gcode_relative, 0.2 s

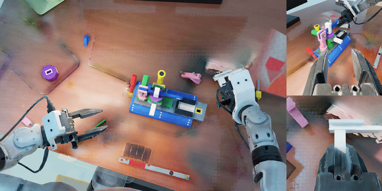R 388 -149 15, 60 45 -66, 59 -81 -1, 16. L 197 132 155, 55 -82 -16, -82 -56 6, 36. Camera 97 3 961, 22 6 -97, 26 -96 0

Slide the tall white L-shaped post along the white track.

T1 G91 G1 X0.2 Y0.7 Z0.1 A0.0 B0.0 C0.0 S0.0
T2 G91 G1 X0.0 Y0.0 Z0.0 A0.0 B0.0 C0.0 S35.9
